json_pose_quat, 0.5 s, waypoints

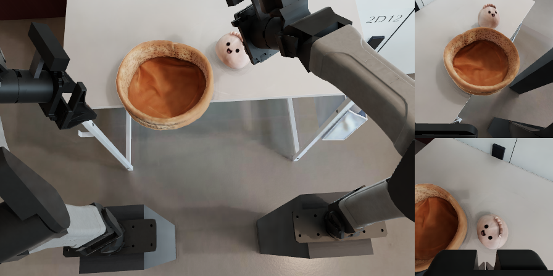R 361 -73 148, 56 33 -76, 52 -86 1, 1. L 262 278 145, 30 -64 -71, -84 -53 12, 74. Camera -35 38 789, 31 -1 -95, -6 -100 0
{"right": {"position": [0.361, -0.073, 0.148], "rotation": [0.090, -0.902, -0.252, -0.338], "gripper": 0.001}, "left": {"position": [0.262, 0.278, 0.145], "rotation": [0.234, 0.820, -0.427, 0.303], "gripper": 0.074}}

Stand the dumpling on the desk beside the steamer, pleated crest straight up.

{"right": {"position": [0.421, -0.048, 0.104], "rotation": [0.133, -0.867, -0.351, -0.329], "gripper": 0.000}}
